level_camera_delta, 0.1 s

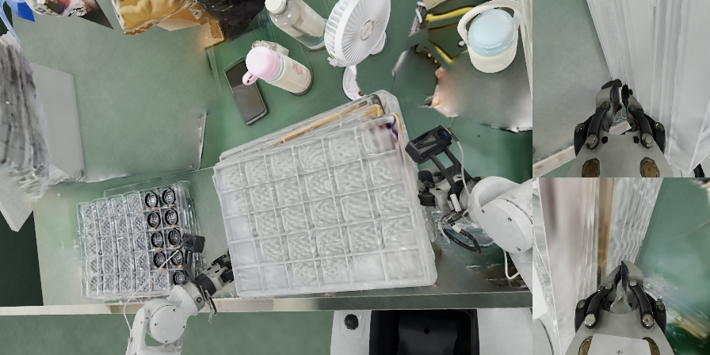R -134 854 -21, -69 70 15, 68 57 47, 0. L -559 885 -204, 36 79 49, 90 -44 5, 0. Camera 945, -49 87 -1, 87 49 0

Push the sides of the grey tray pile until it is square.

R501498498500499501501 L499499495501501499500
